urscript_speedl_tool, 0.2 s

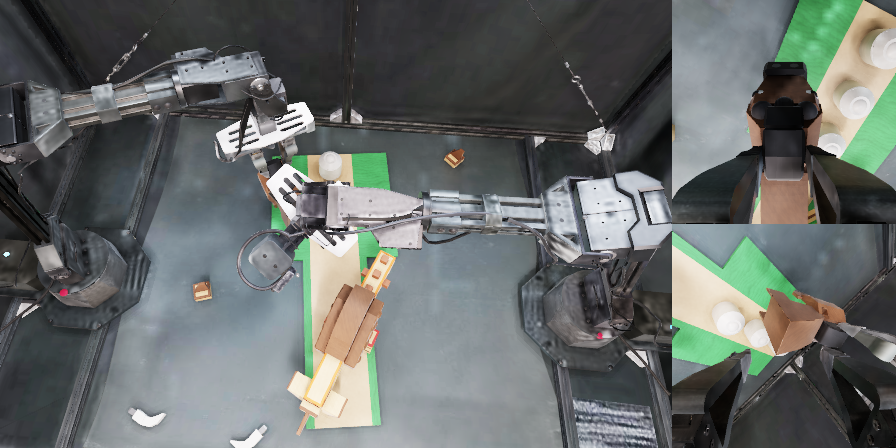R -46 651 347, -26 86 44, -68 -49 55, 61. L -98 673 437, 1 100 -1, 90 0 44, 27. Camera 867, 1 90 44, 100 -1 0

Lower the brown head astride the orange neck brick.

speedl(in_tool([0.007, 0.002, 0.010, 0.16, 0.02, -0.67]), a=5) # right
rq_move(4) # right
speedl(in_tool([0.000, 0.000, 0.000, 0.00, 0.00, 0.00]), a=5) # left
rq_move(255) # left
